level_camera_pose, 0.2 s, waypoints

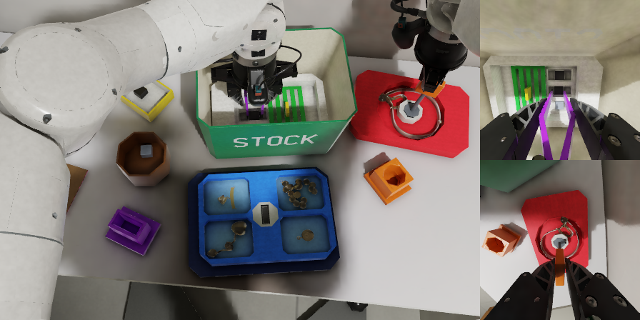R 351 670 436, 15 99 -6, 38 0 92, 13. L 27 708 433, 0 100 0, -100 0 -6, 41. Camera 787, 0 92 40, 100 0 0
R588667359515599494538500592013 L507677358500600500400500494041

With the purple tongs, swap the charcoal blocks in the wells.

R588667359515599494538500592000 L507673359500600499400500493039
